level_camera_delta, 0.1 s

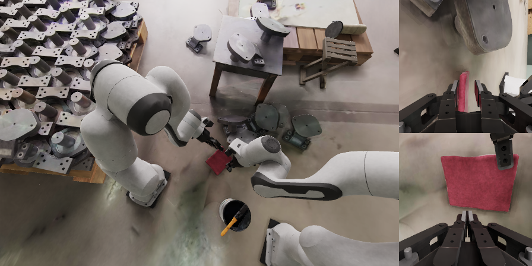R 151 857 132, -30 95 -8, 65 26 71, 1. L 109 898 234, 74 51 -44, 39 -85 -35, 24. Camera 960, 0 94 34, 100 0 0

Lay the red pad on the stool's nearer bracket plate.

R501500499500500500499 L500499499501499501501
